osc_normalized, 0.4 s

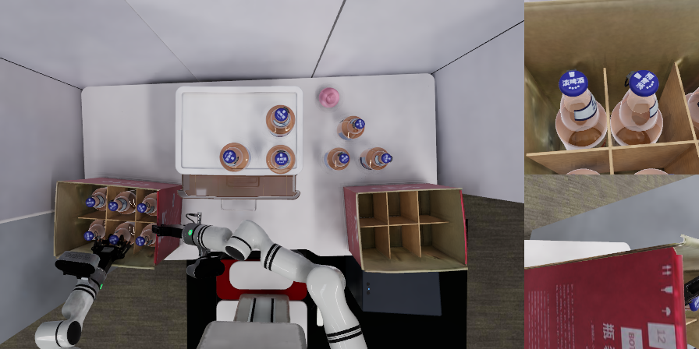R 310 262 255, 1 76 -64, 5 64 76, 22. L 271 407 213, 50 -5 -87, -10 -100 0, 28. Camera 483 -62 1400, -2 3 -100, -2 -100 -3

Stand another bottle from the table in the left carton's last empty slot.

[0.000, 0.000, 0.000, 0.000, 0.000, 0.000, 1.00, 0.007, 0.003, 0.003, -0.003, -0.004, 0.002, -0.45]
